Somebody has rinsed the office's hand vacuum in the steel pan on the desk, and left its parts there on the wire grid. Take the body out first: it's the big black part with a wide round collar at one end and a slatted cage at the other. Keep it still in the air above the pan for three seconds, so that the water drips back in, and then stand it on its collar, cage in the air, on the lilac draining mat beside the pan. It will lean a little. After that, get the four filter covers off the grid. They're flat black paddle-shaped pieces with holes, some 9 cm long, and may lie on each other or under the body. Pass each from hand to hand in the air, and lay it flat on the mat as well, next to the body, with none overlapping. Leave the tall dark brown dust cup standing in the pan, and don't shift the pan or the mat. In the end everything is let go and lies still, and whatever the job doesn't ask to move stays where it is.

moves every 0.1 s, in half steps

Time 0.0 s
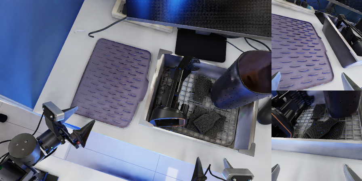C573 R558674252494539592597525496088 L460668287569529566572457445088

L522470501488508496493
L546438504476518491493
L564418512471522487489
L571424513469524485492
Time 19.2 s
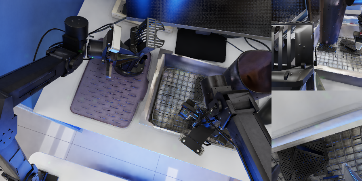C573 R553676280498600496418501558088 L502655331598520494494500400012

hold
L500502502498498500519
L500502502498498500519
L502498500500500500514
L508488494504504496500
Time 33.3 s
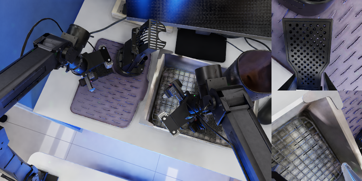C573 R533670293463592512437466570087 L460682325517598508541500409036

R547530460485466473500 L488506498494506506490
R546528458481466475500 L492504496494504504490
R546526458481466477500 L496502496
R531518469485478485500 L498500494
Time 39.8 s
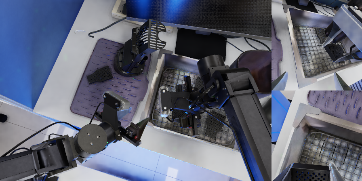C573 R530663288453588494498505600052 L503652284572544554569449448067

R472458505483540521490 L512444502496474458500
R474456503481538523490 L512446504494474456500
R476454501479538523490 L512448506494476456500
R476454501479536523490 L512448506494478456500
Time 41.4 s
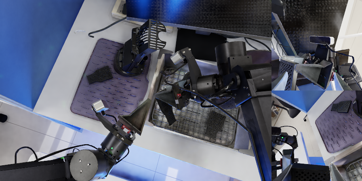C573 R518637296416553509549569552052 L509627287560483578495402482067

R485444521471524531490 L486482513495494462500
R485440521471520531490 L486484513495494466500
R487440517473516529490 L486488511497496474500
R488452512475512527490 L488492508497496480500
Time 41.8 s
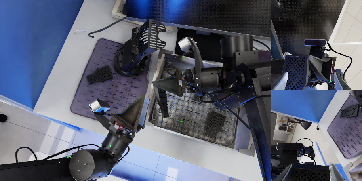C573 R515629299410542512543584532052 L507625288554474580478404484067

R492460510479510523490 L492494506497498486500
R494470508489506516490 L496496506500498492500
R494474506490504512490 L496498504
R494472504492502512490 L498500504500498496500
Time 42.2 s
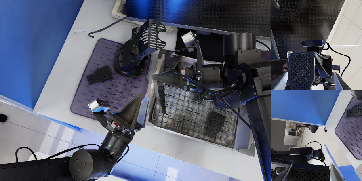C573 R515626300408536513538590521052 L506624289552472580473405484067

R494470504491502514490
R494470504491502514490 L498500504
R494472504491502514490 L498498502
R496472504493502514490 L498498502
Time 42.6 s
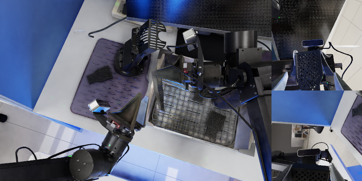C573 R514623301406532513533593514052 L506625289552472581473405484067

R498478504496500510490
R498484500498500506490
R498486498
R498488498
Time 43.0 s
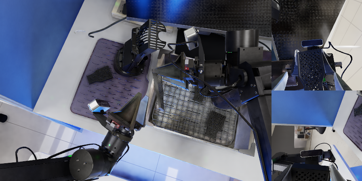C573 R514622302406530513532594511052 L506624289551471581472405484067

R498486498
R498486498504498504490
R498488498
R498490498
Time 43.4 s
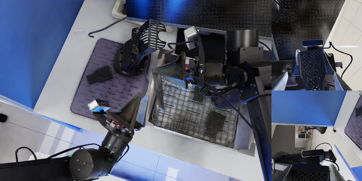C573 R514621302405529513531594512052 L506624289551471581472405484067

R500492498
R500494500
hold
hold
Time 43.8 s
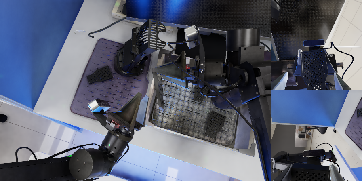C573 R514620302405528513530594513052 L506624289551471581472405484067

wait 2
L514492509492500496500
L527486517488500492500
L531490517486502495500
L520502511490502500500
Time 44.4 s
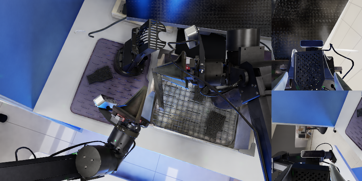C573 R514620302405528513530594513052 L510621292550474582467406490067

L516504509492500502500
L516500509492500500500
L516498509492500498500
L514502509494500500500
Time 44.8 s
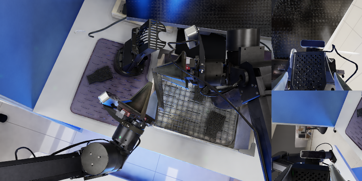C573 R514620302405528513530594513052 L512620294550477583466406494067

L512504508494500500500
L512502508
L514500507494500500500
L512502506
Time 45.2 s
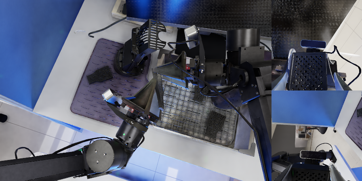C573 R514620302405528513530594513052 L515619295550478584465407497067

L506504504
L502506502
L502504500498500502468
L502504500498500502468
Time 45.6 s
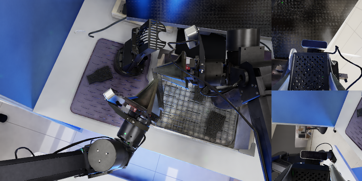C573 R514620302405528513530594513052 L515620295550479584465406498053

L500504500498500502481
L500502500500500500486
L500502500500500500486
L500502500500500500486
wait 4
R500502500500500500519
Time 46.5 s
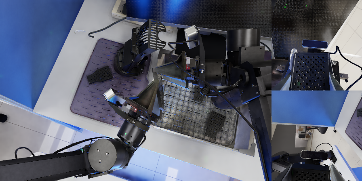C573 R514620302405528513530595513054 L515620295550480584465406498051

R500502500500500500519
R500500500500500500514
hold
hold
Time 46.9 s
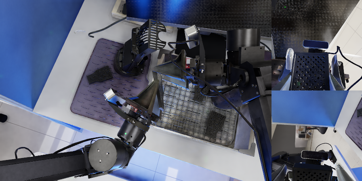C573 R514620302405528513530594513069 L515620295550480584466406498051

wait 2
R528502493502500496500
R555504486504500492500
R559524470509496480500 L496502492504500510490
R546546454513492471500 L493506486509502522490
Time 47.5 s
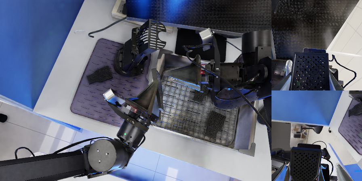C573 R523622299407535514537591518069 L515621295550480584468405497051

R523540463511492478500 L495504486509502520490
R519538461515488475505 L506504500511502526490
R520546455519486471505 L512508510513504536490
R517536463513490477500 L508504508511502528490
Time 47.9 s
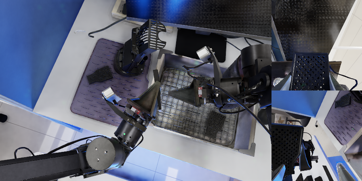C573 R526630291413548511549582529073 L515622295554484582484402491051

R517532465515486477500 L508504510513504530490
R518538459519480473500 L511504514515504535490
R522544453523476469505 L513506516518506541490
R522540455525474471505 L511510516518506543490
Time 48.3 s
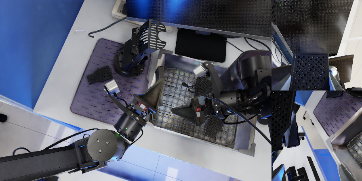C573 R530637284420560508556569546076 L516623298559489580504402483051

R522534459525472473500 L509512516518508545490
R523530463525470475500 L507514516518508545490
R521526467525470477500 L507514514518510543490
R519524471525468479500 L505516514518510543490
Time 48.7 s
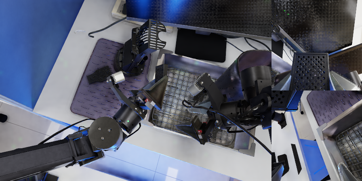C573 R534642278429570505555551566078 L517627301565498576529408473051

R519520475525468481500 L502516512520512543490
R517518479525468481500 L500518512520514543490
R517514483527468481500 L498518512518514541490
R515512485527468483500 L496518510518516541490
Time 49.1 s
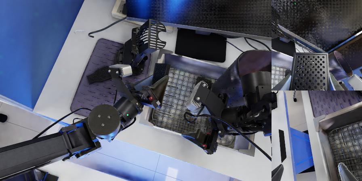C573 R537644275436577505544532584078 L517631304571509570548422460051

R514510491527468485500 L496520508518518539490
R514508495527468485500 L494522508518518539490
R514506499529468483500 L492524506517520537490
R514506499529468483500 L490522506519522535490
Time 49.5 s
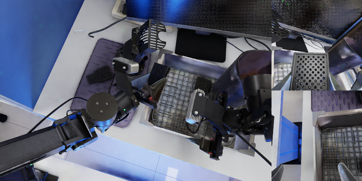C573 R539645275442581507528512595078 L515636306576520562559439447051

R514508501527466483500 L490524504519524535490
R514510501525466483500 L490526502519526533490
R516512501525468481500 L486532505517528533490
R518512501525468481500 L484538509517528533490
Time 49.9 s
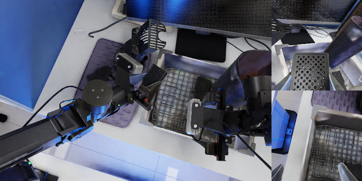C573 R542646276448585510508493599078 L513642307580531552560458432051

R520514503525468479500 L480546511517526533490
R520518505523466479500 L480554511517526533490
R520518505523466477500 L476558511515526533490
R522518503521466477500 L474562513513526532490
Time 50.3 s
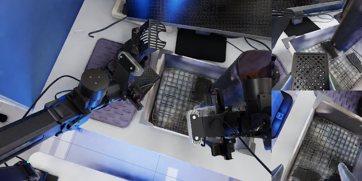C573 R545649277457589514485477596078 L508652310579543543556476421051

R524520503521466475500 L470562513511526530490
R524522503519468473500 L470558511511526526490
R526522505519468473500 L470554509509526524490
R526520505519466473500 L470554509509526522490
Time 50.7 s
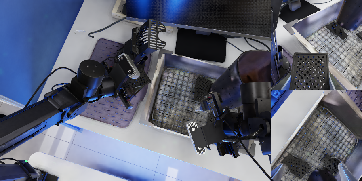C573 R549653278467593518462469587078 L502664313577554533546488412051

R528522505517466471500 L470554507507524518490
R530522505515466471500 L470550505507522516490
R530522505513468471500 L470546503505522514490
R530522505513468469500 L470546501505520514490
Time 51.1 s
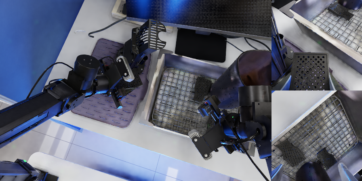C573 R554657279478595521439470573078 L496673315575561526536495407051

R532524503513468469500 L472542499502520510490
R532524503511466468500 L476538497502518508490
R534522503509466468500 L478532495500516508490
R536522503509468466500 L480528495500514506490
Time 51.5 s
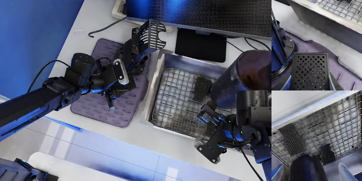C573 R559661279491596525420478556078 L491680316574564520528498404051

R534520501507470468500 L486520495500512504490
R530516501505474472500 L490514494500510502490
R524512501503480476500 L494510494500508500490
R516508501501488484500 L496506494
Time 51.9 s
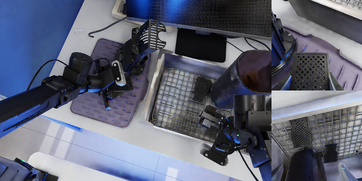C573 R564664280501596528410489542078 L489682316574565517524499403051

R514508499501490486500 L500504494
R516508497501490486500 L500502494
R518508497499488484500 L500502496
R520508499499488482500 L500504496
